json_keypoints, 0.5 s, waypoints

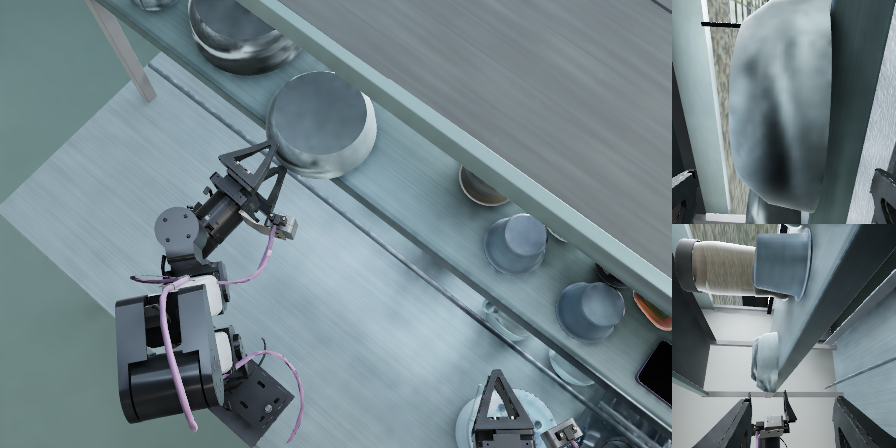R 217 -112 466, 76 63 -11, 0 -17 -99, 40. L 275 320 450, 100 -5 5, 5 -3 -100, 89. Camera 44 13 1305, 24 20 -95, 64 -77 0
{"right": {"points": [125.6, -188.4, 479.2, 217.4, -107.2, 495.8, 217.3, -117.3, 436.4]}, "left": {"points": [155.4, 326.5, 444.1, 277.6, 318.8, 395.4, 272.5, 322.2, 504.3]}}

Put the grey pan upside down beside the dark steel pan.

{"right": {"points": [125.5, -188.4, 479.3, 217.3, -107.2, 495.8, 217.2, -117.2, 436.7]}, "left": {"points": [133.3, 324.9, 446.5, 255.8, 314.9, 398.6, 249.6, 316.5, 508.0]}}
